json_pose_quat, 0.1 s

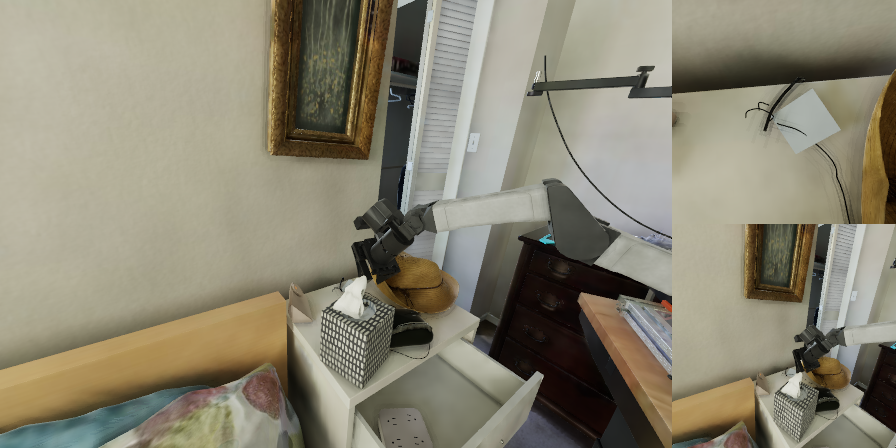R 633 -82 96, 55 -34 -76, -56 -83 -3, 56. Camera 441 535 482, 42 -85 -33, -89 -46 5
{"arm": {"position": [0.633, -0.082, 0.096], "rotation": [0.085, 0.896, -0.279, 0.335], "gripper": 0.056}}

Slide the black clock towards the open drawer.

{"arm": {"position": [0.622, -0.083, 0.079], "rotation": [0.089, 0.920, -0.237, 0.300]}}
